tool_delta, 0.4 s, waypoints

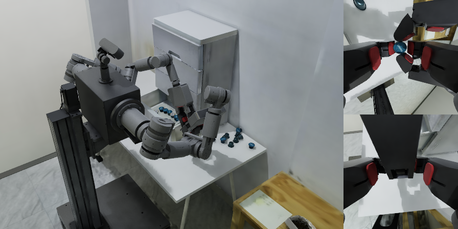R 111 1142 1496, -30 82 49, 87 3 49, 7. L 123 1149 1488, 33 84 -44, 39 -54 -74, 31. Camera 1316, 0 56 83, 100 0 0

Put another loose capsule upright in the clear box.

R499500497500499501493 L499500501500500500483
